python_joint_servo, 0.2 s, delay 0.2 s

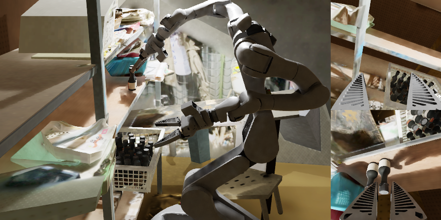R joints 89 -72 -160 -127 -35 16 60, 566 -347 123, 61 -18 -77, 27 96 -1, 36. L joints 142 -17 -10 -167 -17 32 -11, 349 252 2, 92 -2 -39, 11 -94 31, 119. Camera 113 1715 652, 13 -93 -34, -99 -14 0
right.servo_j([1.555, -1.258, -2.791, -2.215, -0.613, 0.286, 1.040])
right.gripper.move(0.036)
left.servo_j([2.473, -0.289, -0.167, -2.916, -0.305, 0.559, -0.189])
left.gripper.move(0.119)

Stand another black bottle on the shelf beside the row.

right.servo_j([1.655, -1.319, -2.866, -2.558, -0.599, 0.060, 1.247])
right.gripper.move(0.037)
